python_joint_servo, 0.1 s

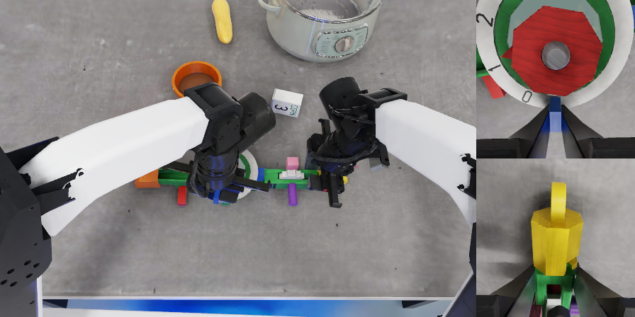R joints 21 107 72 -47 -14 110, 323 -137 26, -1 26 -97, -100 -2 0, 30. L joints -47 113 92 -69 -1 -34, 260 34 70, -3 2 -100, -22 -98 -1, 9. Camera 4 -1 706, 46 0 -89, 3 -100 2
right.servo_j([0.361, 1.861, 1.249, -0.825, -0.244, 1.914])
right.gripper.move(0.030)
left.servo_j([-0.824, 1.977, 1.610, -1.196, -0.017, -0.592])
left.gripper.move(0.009)

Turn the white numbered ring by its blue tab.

right.gripper.move(0.000)
left.servo_j([-0.844, 2.002, 1.652, -1.200, -0.025, -0.820])
left.gripper.move(0.000)
